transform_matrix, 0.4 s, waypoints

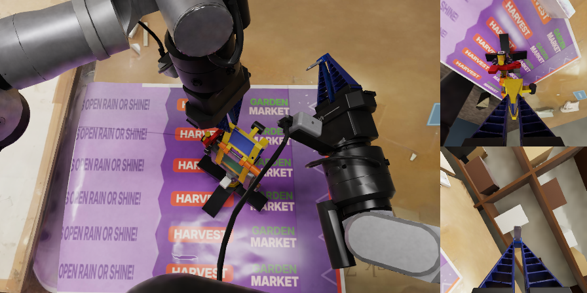R 515 -103 352, 91 42 3, 16 -42 89, 13. L 409 34 271, -6 -18 -98, 89 -46 3, 17. Camera 153 -4 862, 34 7 -94, 21 -98 0
right matrix: -0.385 0.163 0.909 0.515 0.805 -0.422 0.416 -0.103 0.451 0.892 0.031 0.352; gripper: 0.013
left matrix: 0.457 0.888 -0.058 0.409 0.870 -0.459 -0.181 0.034 -0.187 0.032 -0.982 0.271; gripper: 0.017

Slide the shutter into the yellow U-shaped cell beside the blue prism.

right matrix: -0.579 -0.020 0.815 0.452 0.815 -0.032 0.578 -0.076 0.015 0.999 0.035 0.256; gripper: 0.000
left matrix: 0.456 0.888 -0.057 0.409 0.870 -0.459 -0.180 0.034 -0.187 0.032 -0.982 0.271; gripper: 0.000
